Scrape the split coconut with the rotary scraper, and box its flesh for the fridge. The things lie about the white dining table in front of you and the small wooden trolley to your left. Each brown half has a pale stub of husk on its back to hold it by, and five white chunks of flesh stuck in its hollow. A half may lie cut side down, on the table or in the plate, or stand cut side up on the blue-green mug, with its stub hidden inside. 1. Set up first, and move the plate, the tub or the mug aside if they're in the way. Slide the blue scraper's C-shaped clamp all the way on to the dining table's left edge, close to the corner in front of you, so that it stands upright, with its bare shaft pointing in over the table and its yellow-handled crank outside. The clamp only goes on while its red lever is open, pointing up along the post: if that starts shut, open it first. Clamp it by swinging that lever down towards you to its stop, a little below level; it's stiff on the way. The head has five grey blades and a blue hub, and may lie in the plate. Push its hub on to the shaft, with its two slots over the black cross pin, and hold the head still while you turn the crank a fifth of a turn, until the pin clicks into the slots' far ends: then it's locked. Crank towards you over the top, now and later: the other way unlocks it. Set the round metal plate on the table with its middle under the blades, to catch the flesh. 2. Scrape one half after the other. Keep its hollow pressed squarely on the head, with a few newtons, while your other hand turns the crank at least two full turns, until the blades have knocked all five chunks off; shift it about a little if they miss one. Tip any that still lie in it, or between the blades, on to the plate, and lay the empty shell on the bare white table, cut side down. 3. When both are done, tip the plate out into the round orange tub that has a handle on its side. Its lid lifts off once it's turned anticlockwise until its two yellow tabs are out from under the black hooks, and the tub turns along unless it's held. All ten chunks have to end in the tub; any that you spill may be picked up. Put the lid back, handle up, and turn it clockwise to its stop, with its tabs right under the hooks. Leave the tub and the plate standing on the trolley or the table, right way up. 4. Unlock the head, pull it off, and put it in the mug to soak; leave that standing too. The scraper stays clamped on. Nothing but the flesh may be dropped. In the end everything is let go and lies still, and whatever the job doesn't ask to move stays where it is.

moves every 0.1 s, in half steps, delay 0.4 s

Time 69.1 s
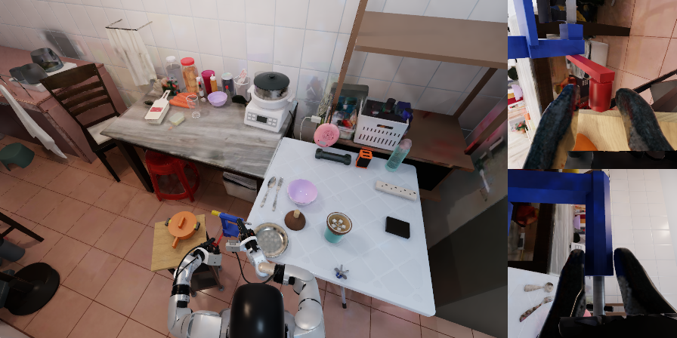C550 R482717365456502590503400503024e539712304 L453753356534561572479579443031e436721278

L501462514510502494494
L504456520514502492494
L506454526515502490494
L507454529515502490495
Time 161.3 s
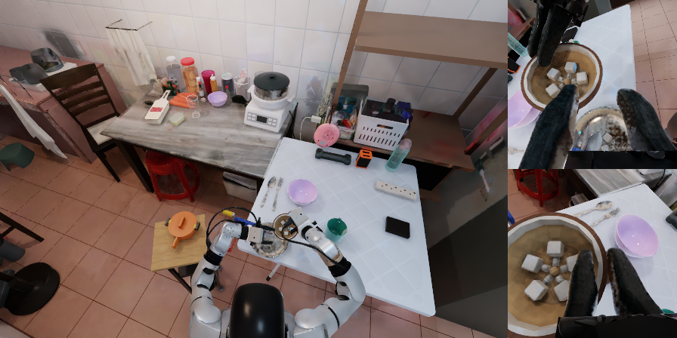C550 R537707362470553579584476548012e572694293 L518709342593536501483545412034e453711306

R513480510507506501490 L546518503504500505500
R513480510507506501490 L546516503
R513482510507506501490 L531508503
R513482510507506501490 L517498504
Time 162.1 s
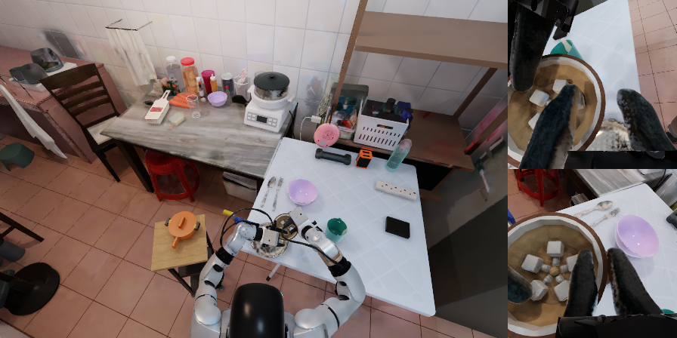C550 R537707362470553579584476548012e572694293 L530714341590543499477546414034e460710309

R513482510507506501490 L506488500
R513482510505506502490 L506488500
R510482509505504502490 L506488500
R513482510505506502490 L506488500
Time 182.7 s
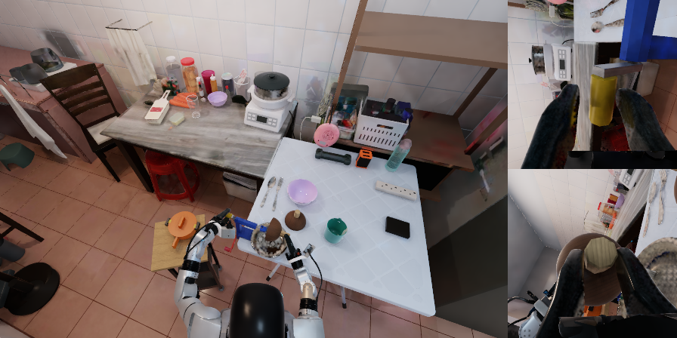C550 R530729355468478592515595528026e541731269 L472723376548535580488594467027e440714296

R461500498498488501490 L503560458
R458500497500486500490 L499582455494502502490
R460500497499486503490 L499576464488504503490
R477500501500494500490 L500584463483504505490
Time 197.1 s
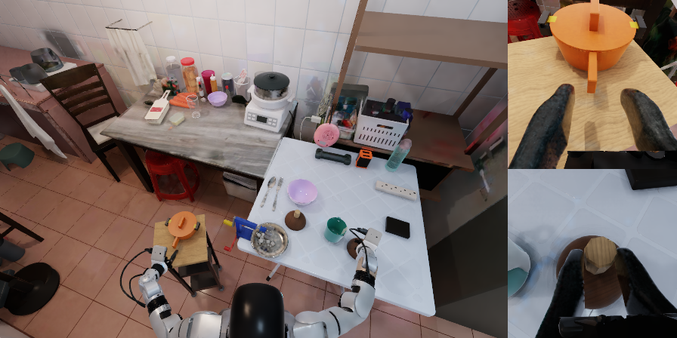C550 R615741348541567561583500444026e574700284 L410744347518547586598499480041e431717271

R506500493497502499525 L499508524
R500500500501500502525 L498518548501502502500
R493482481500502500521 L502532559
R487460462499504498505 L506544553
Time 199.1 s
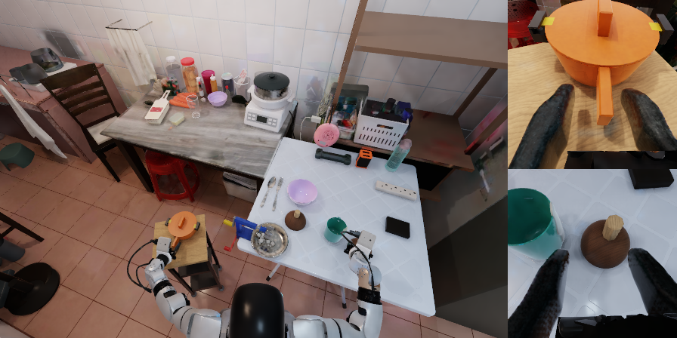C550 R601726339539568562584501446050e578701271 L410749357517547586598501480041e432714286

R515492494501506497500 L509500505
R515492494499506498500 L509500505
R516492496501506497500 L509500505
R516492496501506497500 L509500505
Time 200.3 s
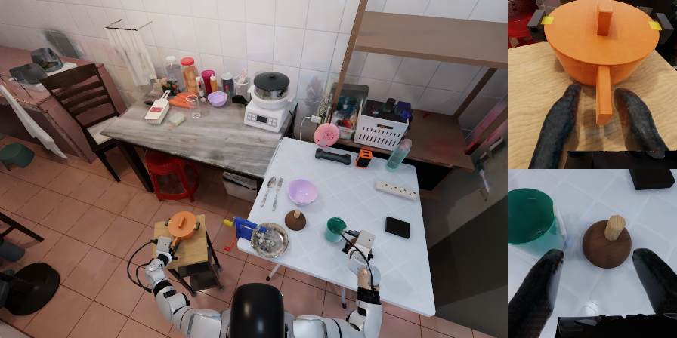C550 R599726340539567564586500448064e577702271 L411749358517548586598501480019e433714286

R416456531518478480500 L506476500
R415460530516478481500 L507450497
R413462526517478483500 L511416496
R414462521517478484500 L516386502507502497491
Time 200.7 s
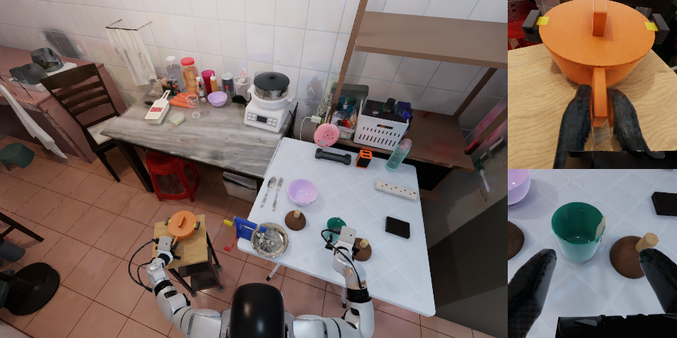C550 R583720346534557575592496461071e575705273 L411749358517547586598502480010e433714285

R413466515515478488500 L541372501511514500491
R412466511515478490500 L564378494511524500491
R409470504513476495500 L589390486512536502491
R407472498513474499500 L605398482512544502491
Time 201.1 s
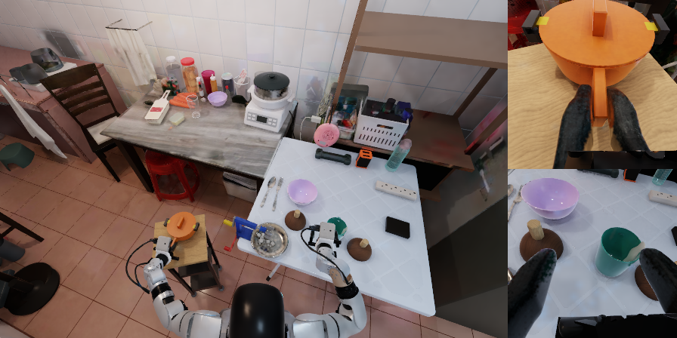C550 R565713351524546586597491477071e573707279 L411743355517551584598501479010e431715280

R407472494512472502500 L615406480512548504491
R406474492510472504500 L619412481510548504491
R407476488509472507500 L625424485510550504491
R406478486510472509500 L629434488510552504491
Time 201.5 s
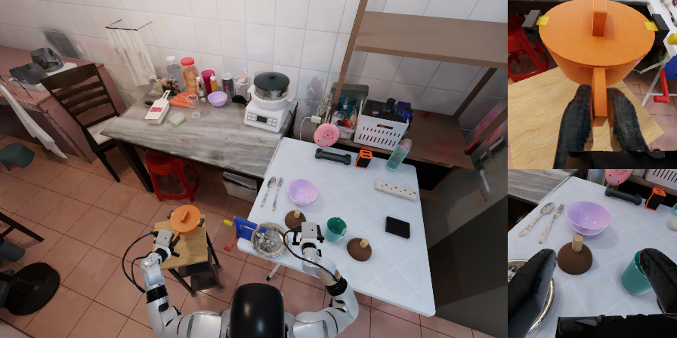C550 R545706353508535593599489496071e569709286 L423724353530549582593505463010e427711276

R407478483511474511500 L633452494509552505491
R407478483509474512500 L635464498507552506491
R417478486508476510500 L631478504507550506491
R421480486508478510500 L627486505504548505491
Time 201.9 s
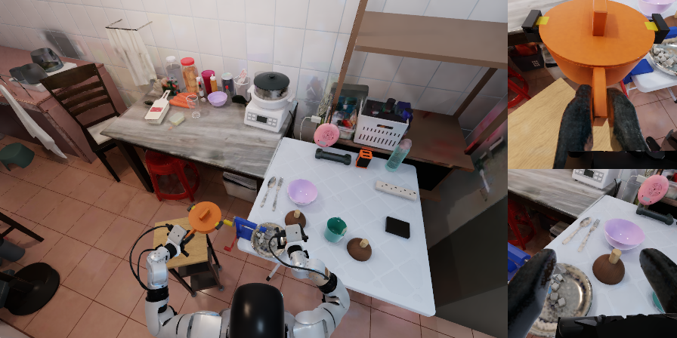C550 R528702351490530595599492513071e564710291 L441712350548547574580511441010e426708277

R432484491507482508500 L610492506504542505491
R439484492507484508500 L595494505503536503491
R468490502503492503500 L553498505503520501491
R492496507 L524496506502510499491
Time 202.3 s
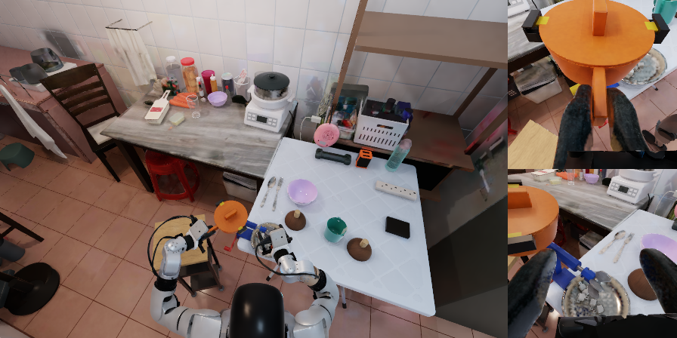C550 R508698346467523592594499534071e557712296 L467706350568547556555518418010e427705287

R506500510 L504492505
R506500510 L502488506
R508500510502506499500 L502486506
R508500510502506499500 L503486507
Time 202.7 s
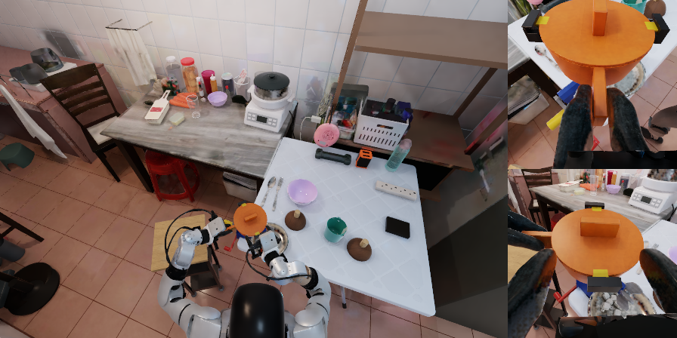C550 R500696344458519589590502543071e553713299 L478706350575548545541519411010e430704293

R509500512500506500500 L503486507
R509498512500506500500 L502486506
R508500510 L502484506505498496491
R508500510 L502484506505498496491
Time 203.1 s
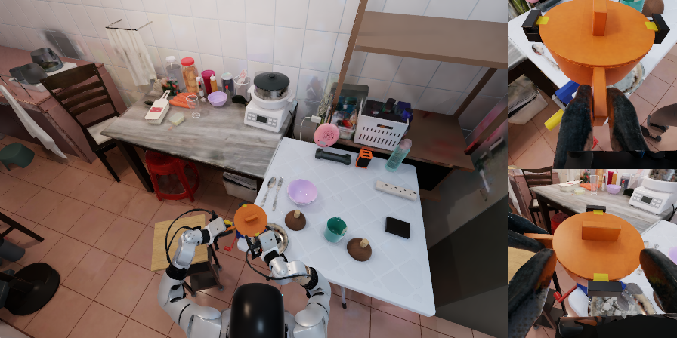C550 R500696344458519589590501543071e553713299 L478707350576549544540519410010e430704293

R508498510 L502484506505500496491
R508500510 L502484506505500496491
R508500510 L502484506505500496491
R508500510 L503484507505500496491
R508498510 L503484507505500496491
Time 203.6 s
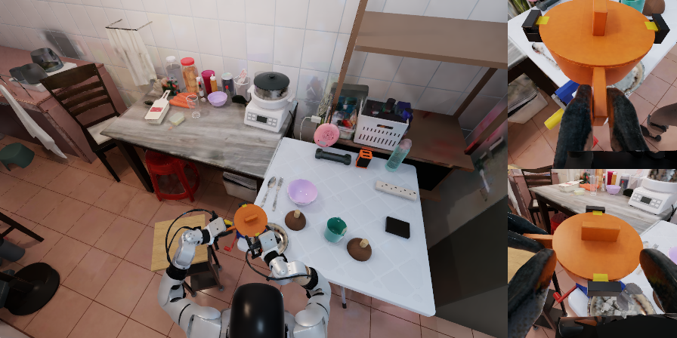C550 R500696344458519589590501543071e553713299 L478707350575549544540519410010e430704293

R508494520 L502484506505500496491
R507490529504506499500 L502484506505500496491
R503494544504506499500 L502484506505500496491
R500496554504506500500 L502484506505500496491
R491502559 L502484506505500496491
R488506561 L502484506505500496491
R486508562501506497500 L502486506
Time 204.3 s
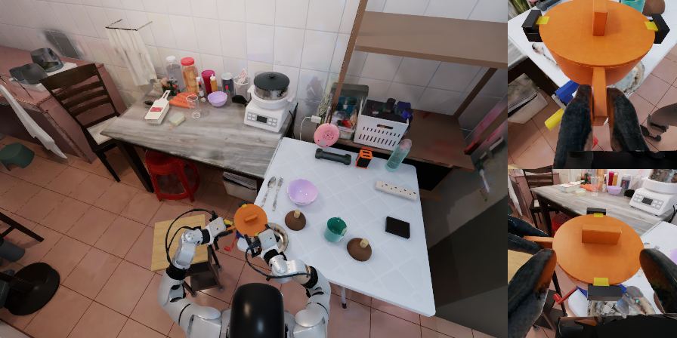C550 R499696345457518588590501544071e552712299 L478707350575549544540519410010e430704293

R487508563501506497500 L501490504
R494504545502506499500 L501494502
R505502528502508499500 L501496502
R508496514502506499500 L501496502
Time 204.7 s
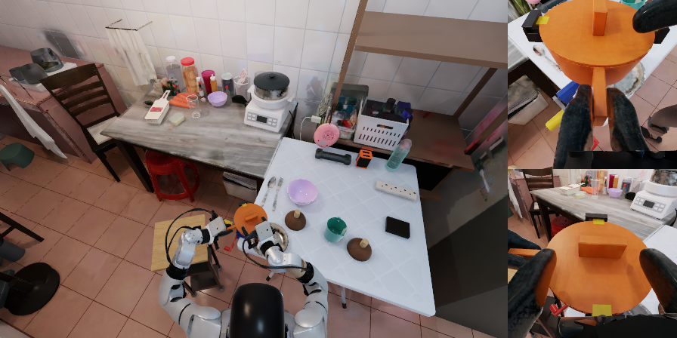C550 R495697354456517588590501544071e550711302 L478706350576548544540519411010e430704293

R509496512502506499500 L501496502
R508496510 L501496502
R508494510
R508494510
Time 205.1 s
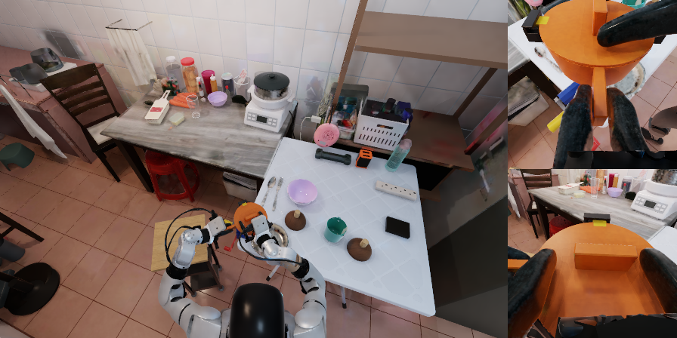C550 R494698359457518588590501544071e548710303 L478705350576548545540520411010e431704294

R508494510
R508494510
R508494510
R507494508
R507496506
R503498503
R501498504
hold
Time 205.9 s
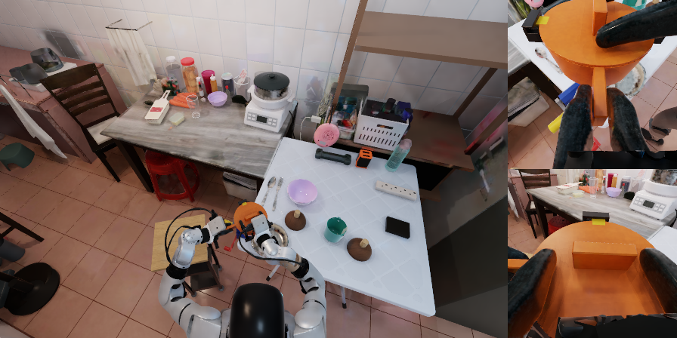C550 R494698359458518589591500542071e548710303 L478705351576547545540520411010e431704294

hold
hold
hold
R501494502502500499460
R501492502502498499460
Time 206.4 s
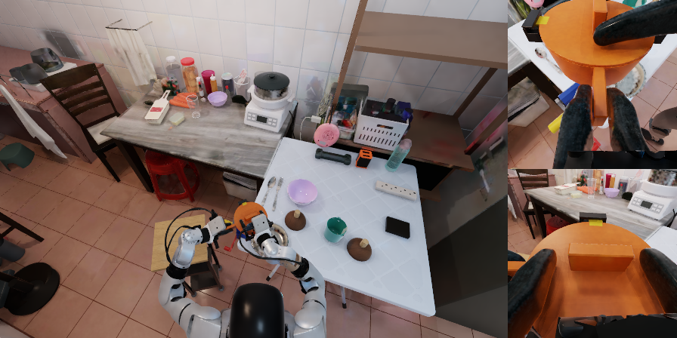C550 R495698360459518589591500542071e548710303 L478705351576547545540520411010e431704294

R501494502502498499460
R503498501499500498460
R502500499499500498460
R502500499500500500460
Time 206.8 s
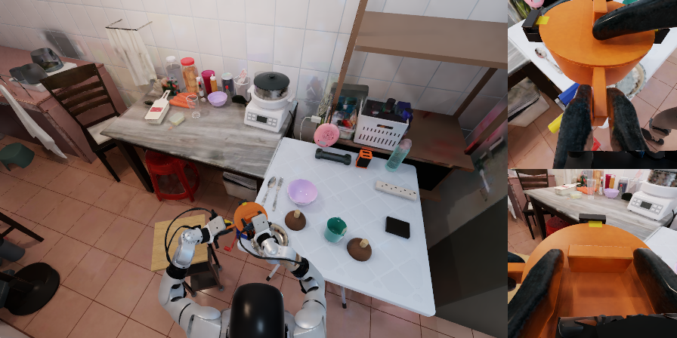C550 R494697360459517590591500542050e548710303 L478705351576547545540520411010e431704294

R500500500501488497490
R499500498502476495490
R497500497503462492490
R494498496504452490490
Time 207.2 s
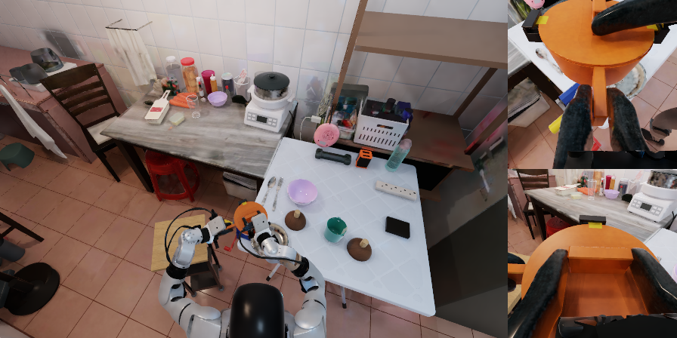C550 R495697360459517589591499542050e548709304 L478705351576547545540520411010e431704294

R497498497504446490490
R494500496506442487490
R496500495504444490490
R499500496504448490490
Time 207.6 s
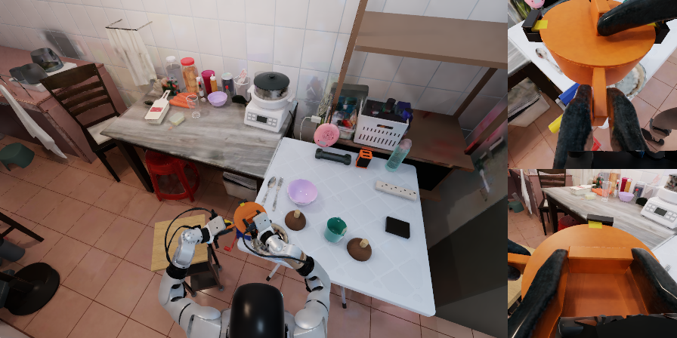C550 R494697360445518582582496556050e553707303 L478705351576547545540520411010e431704294

R500500496503456492490
R501500497503462492490
R501498497502474495490
R502498499501486497490
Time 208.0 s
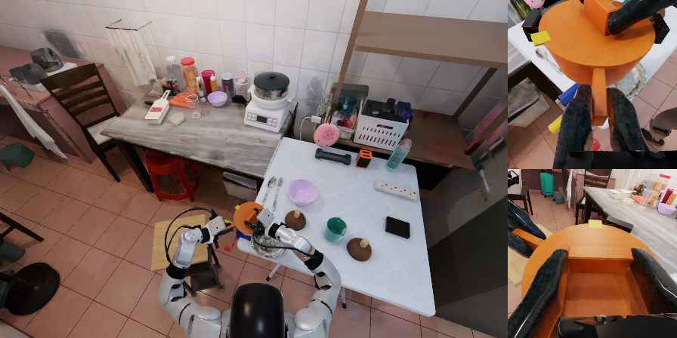C550 R493697359420521556555489582050e559700303 L479705351576547545540520411010e431704294

R504490499
R503482497
R505470496
R506462493501504502490
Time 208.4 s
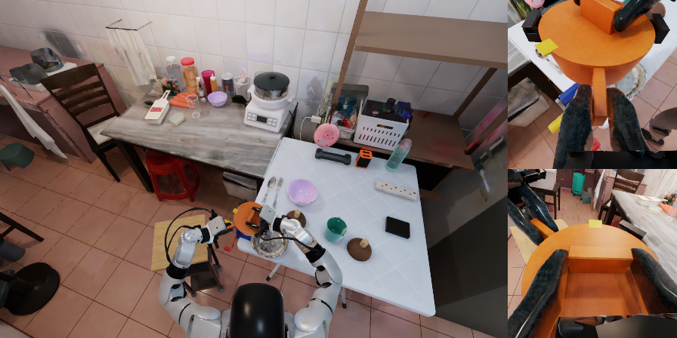C550 R493697358412523543540486590050e559697304 L478705351576547545540520411010e431704294

R506458493
R506462493
R541462488
R574462481
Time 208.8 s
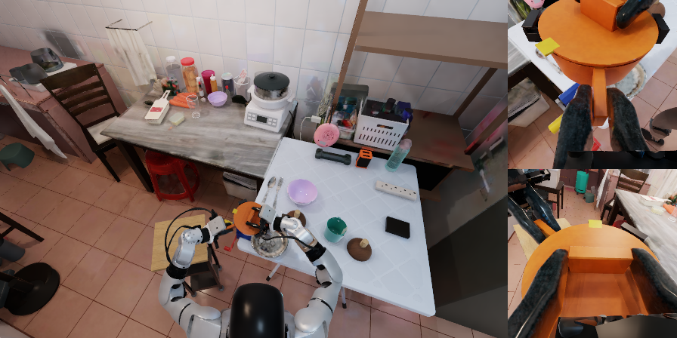C550 R493695358412524541539485591050e559695305 L479705351576547545540520411010e431704294

R605476471500516504490
R616494462497528508490
R620508456497540508490
R616510456499546507490
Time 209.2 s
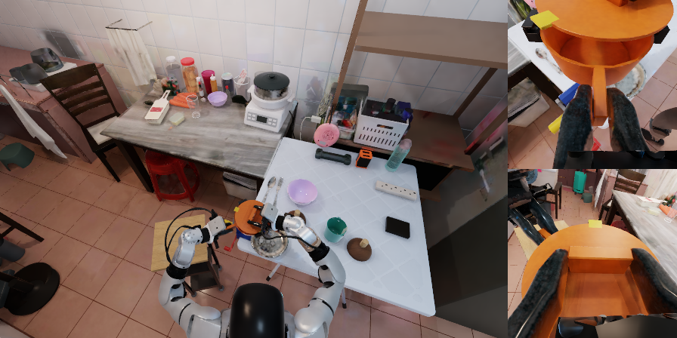C550 R499690356413525543541485590050e564693301 L479705351576547545540520411010e431704294

R615510459500548506490
R616510460502550506490
R619504463505550507490
R620502465507550506490e506490390
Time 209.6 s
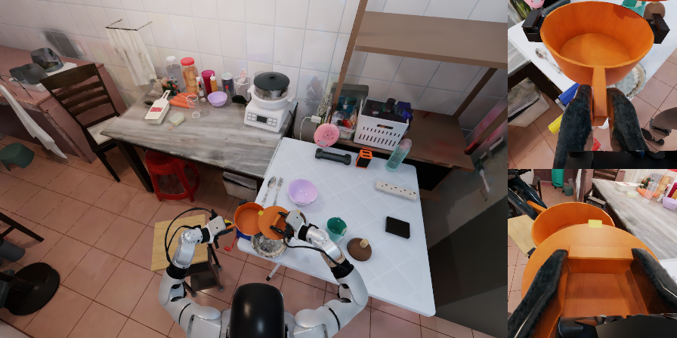C550 R519694351423526558558490581050e574694288 L479705351576547545540520411010e431704294

R622502466508552503490e495502401
R623506468506552500490
R623514468506552500490
R627528469501552497490
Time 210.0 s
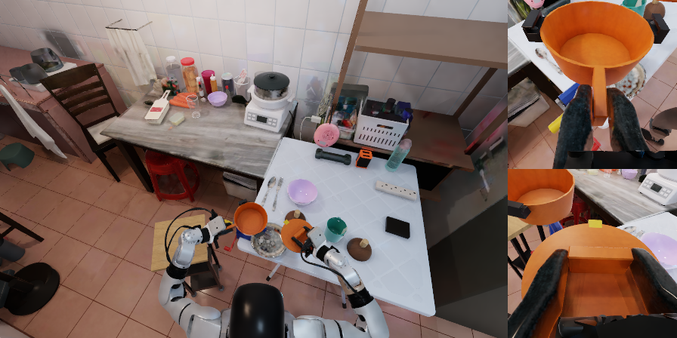C550 R543704342447529580583498556050e579695264 L479705351576547545540520411010e431704294

R626540465497552499490
R628548464495552498490
R629554462493552499490
R628558460493552499490
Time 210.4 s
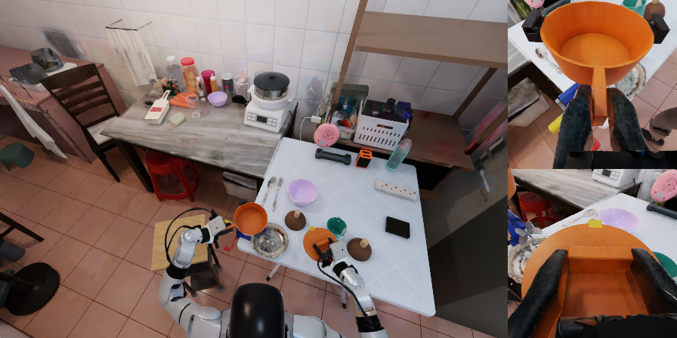C550 R564709336474528592596500527050e576698249 L478705351576547545540520411010e431704294

R627562458492550501490
R624568455490550502490
R624572455490550502490
R622572454490550502490
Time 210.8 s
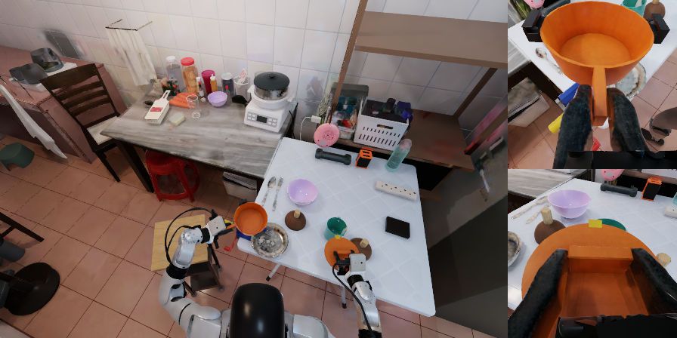C550 R583717330500531595600501500050e573702243 L478705351576547545540520411010e431704294

R623574451490552502490
R624574449487552501490
R610574452487546501490
R596574453489538500490
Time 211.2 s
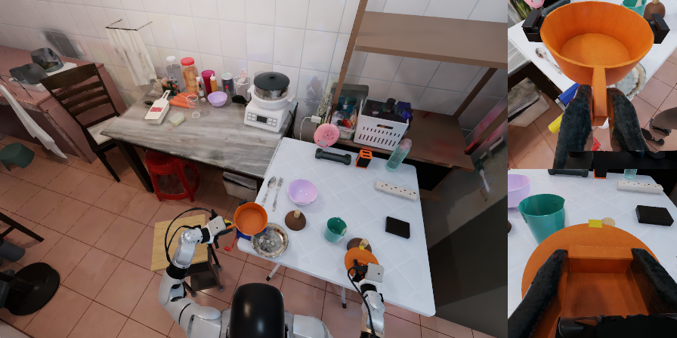C550 R606729324530535589594503467050e570707244 L478705351576547545540520411010e431704294

R561570463491524499490
R534566471493512499490
R514552481493504499490
R509542486495502498490
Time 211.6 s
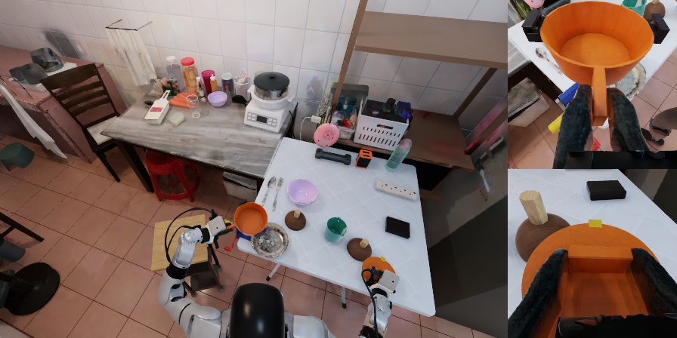C550 R623740319550538577583503444050e570711250 L478705351576547545540520411010e431704294

R506522487494500496490
R506510487
R504502490
R504502490
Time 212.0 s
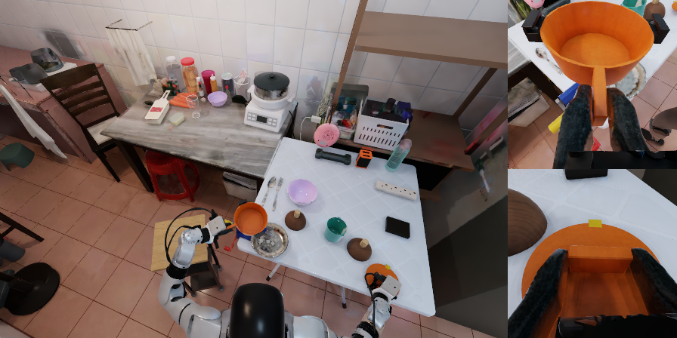C550 R628751316556540572578503437050e569715256 L478705351576547545540520411010e431704294

R504502490
R503502490
R503502490
R503502490
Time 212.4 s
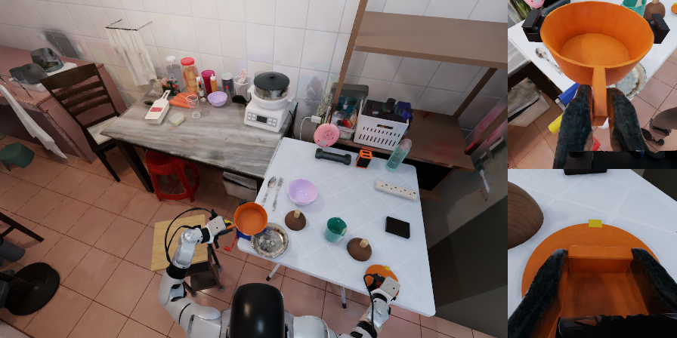C550 R629752316557540572578502438050e569716258 L478705351576547545540520411010e431704294

R503502490
R503502490
R503500492
R503502492
R503502492
R503502492
R502500495498500501517
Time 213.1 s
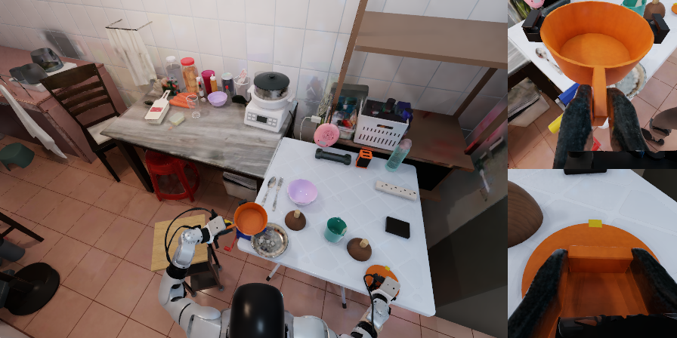C550 R629752316557540572578501438050e569716257 L478705351576547545540520411010e431704294

R502498499500500500517
R490478487500500500515
R481456473
R443440492502494506500
R415436519503490512500
R387450541501486519500
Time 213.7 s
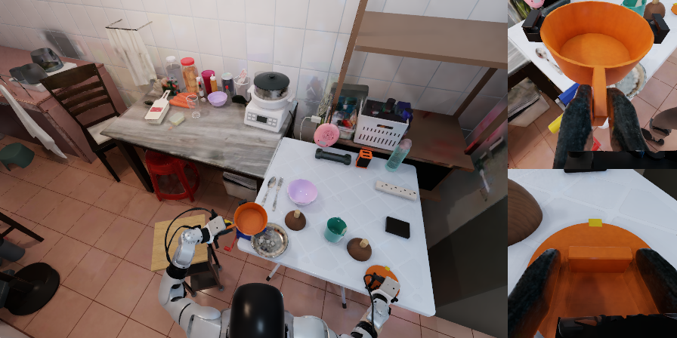C550 R628752315557541572578501438065e569715256 L478705351576547545540520411010e431704294

R374466546498484522500
R370476547496482523500
R371482545494482524500
R371490543491482525500
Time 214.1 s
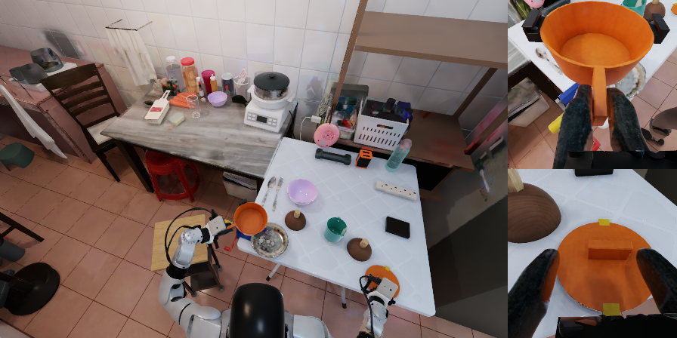C550 R616744314551545573581503441066e568712246 L478705351576547545540520411010e431704294

R369494544491482525500
R367500544491482525500
R367506544491482525500
R369514544489482526500
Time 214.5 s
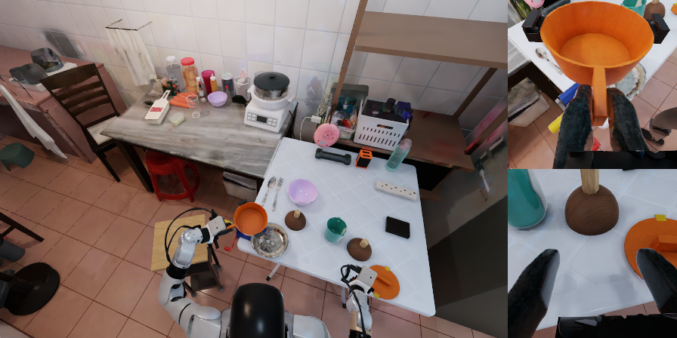C550 R597740322539552576585512448066e567712245 L478705351576547545540520411010e431704294

R369518544489482526500
R370524545489480526500
R370526545488480524500
R377530542487482522500
